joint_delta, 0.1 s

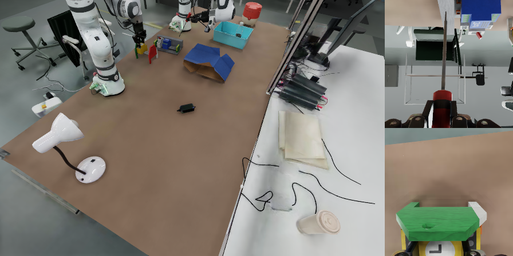R joints 59 0 39 -149 -1 150 -80, -67 -97 102, -1 0 -100, 2 100 0, 45. L joints -3 21 -31 -117 -32 76 -33, 201 200 253, -95 -11 -30, 11 -99 -1, 22. Camera 844 -1147 858, -21 55 -81, 90 44 6

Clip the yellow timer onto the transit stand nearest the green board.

R500500500500500500500465 L500500500500500500500478
